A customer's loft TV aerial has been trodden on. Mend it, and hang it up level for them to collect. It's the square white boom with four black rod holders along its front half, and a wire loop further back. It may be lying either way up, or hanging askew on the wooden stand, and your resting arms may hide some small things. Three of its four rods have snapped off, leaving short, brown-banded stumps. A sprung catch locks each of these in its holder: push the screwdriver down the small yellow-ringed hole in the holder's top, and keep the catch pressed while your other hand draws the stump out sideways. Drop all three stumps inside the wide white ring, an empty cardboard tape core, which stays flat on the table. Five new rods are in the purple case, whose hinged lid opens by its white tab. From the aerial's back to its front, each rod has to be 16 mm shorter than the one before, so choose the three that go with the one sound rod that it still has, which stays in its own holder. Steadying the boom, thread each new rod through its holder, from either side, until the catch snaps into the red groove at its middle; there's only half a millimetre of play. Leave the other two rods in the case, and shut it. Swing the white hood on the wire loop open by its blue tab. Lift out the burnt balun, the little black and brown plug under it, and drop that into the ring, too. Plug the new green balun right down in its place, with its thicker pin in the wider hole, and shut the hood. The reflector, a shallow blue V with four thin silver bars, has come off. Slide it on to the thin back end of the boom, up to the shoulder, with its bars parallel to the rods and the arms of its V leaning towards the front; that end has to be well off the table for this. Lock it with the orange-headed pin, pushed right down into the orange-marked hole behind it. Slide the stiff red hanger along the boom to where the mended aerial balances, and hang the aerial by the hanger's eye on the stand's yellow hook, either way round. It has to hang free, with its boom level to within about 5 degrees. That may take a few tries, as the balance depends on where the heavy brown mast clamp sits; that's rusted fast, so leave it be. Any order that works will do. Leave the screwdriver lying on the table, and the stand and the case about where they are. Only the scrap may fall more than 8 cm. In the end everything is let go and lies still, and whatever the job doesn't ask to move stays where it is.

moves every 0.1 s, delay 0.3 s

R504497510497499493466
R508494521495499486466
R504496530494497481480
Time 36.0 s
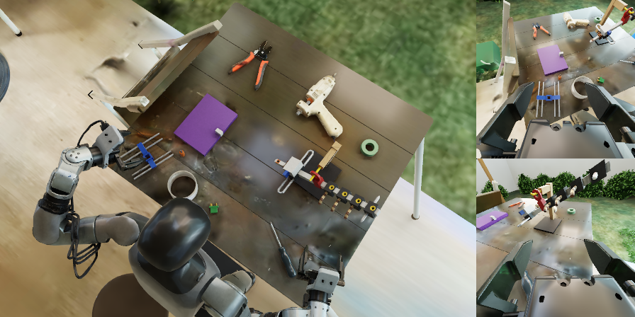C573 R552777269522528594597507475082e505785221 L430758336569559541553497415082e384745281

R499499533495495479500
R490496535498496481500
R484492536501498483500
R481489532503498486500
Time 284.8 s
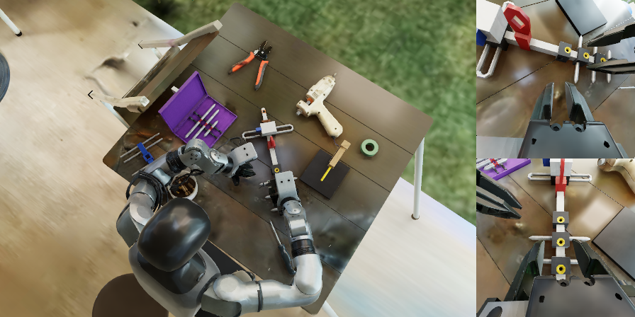C573 R526801322484571569598502520043e535750248 L506800331566575507533479408018e438776322

R504498503 L474502517503490503500
R501497502 L466502524505487504500
R499496502 L476499518504491502500
R499496503 L476499518504491502500
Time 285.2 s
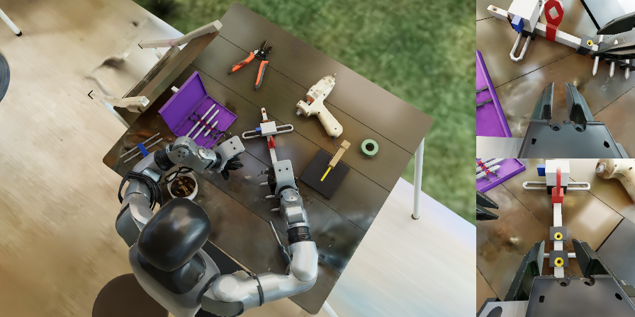C573 R526801328487572569599502517043e533751255 L496801337562577517544485411018e431775322

R500496502 L471500521504489503500
R500496502 L465501525505487504500
R500496503 L476499518504491502500
R500496503 L475499519504491502500
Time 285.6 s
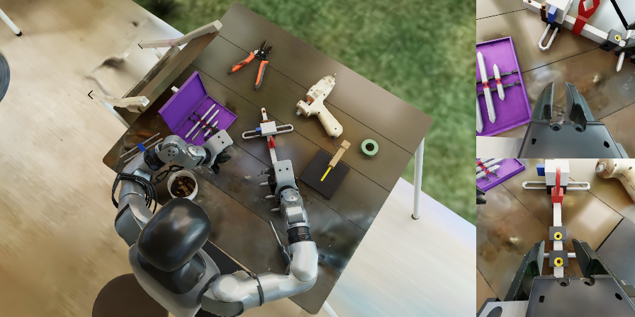C573 R526802328487572569599502517043e533751255 L487801344556578529555491417018e424775321

R500496502 L472500522505489503500
R500496502 L469500524505488504500
R500496503 L474499520504490503500
R500496503 L482499514503493502500
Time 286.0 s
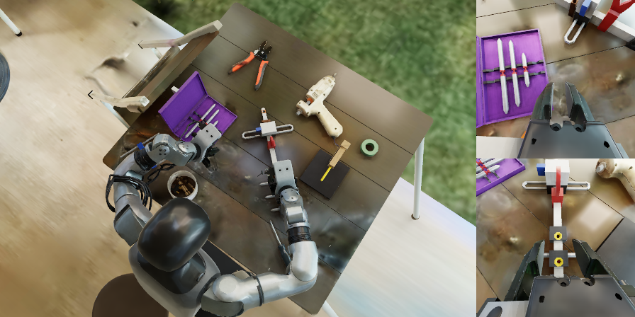C573 R526802328487572568599502517043e533751255 L478802350549578538564497423018e419774320

R500496502 L484501512502494502500
R499496502 L484501512503494502500
R500496503 L483501512503494503500
R500496503 L485500511502495502500
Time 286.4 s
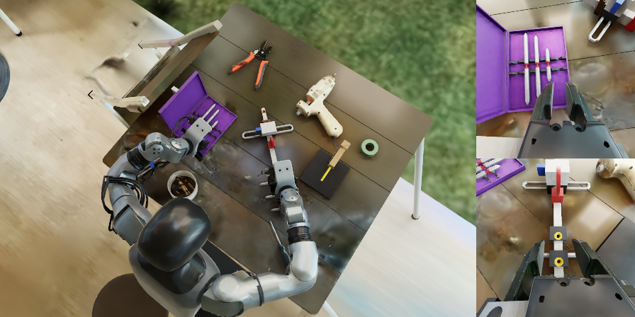C573 R526802328487572568599502517043e533751255 L471802356543578545571501430018e415773319

R500496502 L487500509502496502500
R500496502 L487501509502495502500
R500496503 L488501508502495502500
R500496503 L488500508502496502500
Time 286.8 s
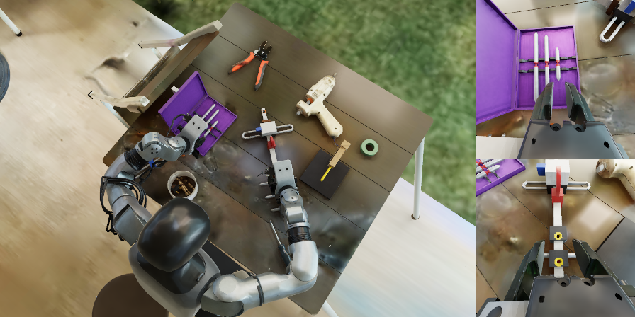C573 R526802328487572568599502517043e533751255 L467802359540578548574504433018e414772319

R500496502 L488500507501496502500
R500496502 L490500506501497502500
R500496503 L492500504
R500496503 L493501503
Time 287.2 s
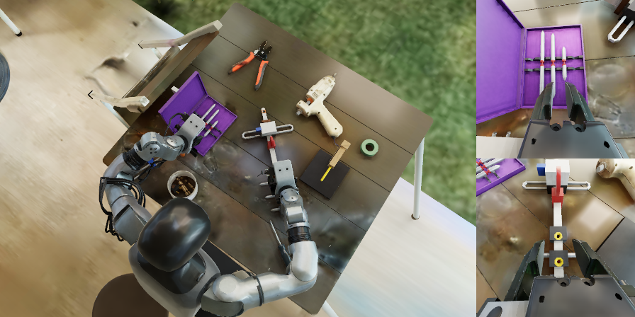C573 R526802328487572568599502517043e533751255 L465802360538578551576506435018e413772318

R500496502 L494501503
R500496503 L494500503
R500496503 L494500503
R500496502 L494500503
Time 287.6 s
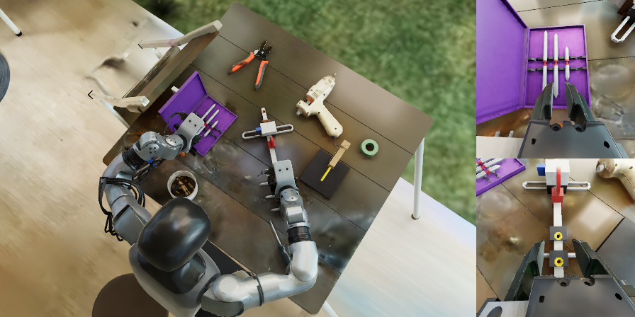C573 R526802328487572568599502517043e533751255 L465802361537578551576506436018e412772318

R500496502 L494500503
R500496503 L494500503
R500496503 L494500503
R500496502 L494500503
R500496502 L496501502
R500496503 L497501501
R500496502 L498500501
R500496502
R500496502
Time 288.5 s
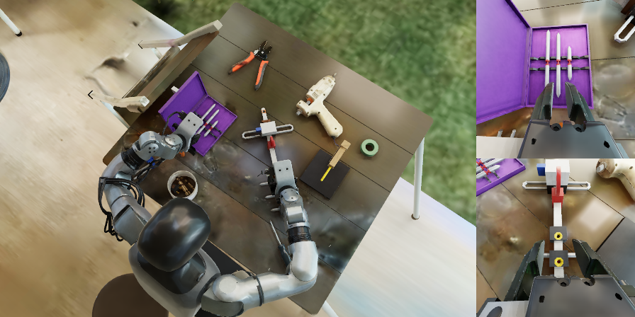C573 R526802328487572568599502517043e533751255 L464802361536578552577507436018e412772318

R500496502
R499502505502500500500 L500503502
R499508507504500502500 L501506502500499499500
R500513507504500501500 L501508503
R501514504 L503509502500499498500
R500508503 L503510503
R501504502 L504510504
